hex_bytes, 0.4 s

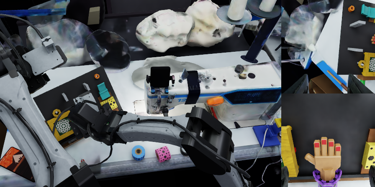R -181 709 405, -40 66 64, 84 -1 54, 96. L -266 452 398, 1 72 70, 53 59 -62, 45. Camera 820, 0 81 58, 100 0 0

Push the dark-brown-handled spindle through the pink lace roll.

7FD7EC7FD80680880303D60A7D693380B7986A58CB
